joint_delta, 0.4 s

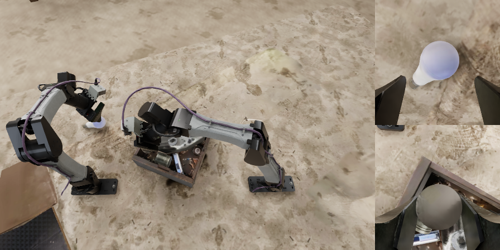R joints 72 123 119 -40 -17 -16, 137 148 197, -6 75 -66, 100 9 1, 51. L joints 11 96 73 -53 18 50, 332 435 102, 28 -25 -93, -67 -74 0, 86. Camera -157 -30 919, 46 0 -89, -1 -100 -1

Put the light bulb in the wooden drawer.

R501500505494496499478 L502504506492493494501
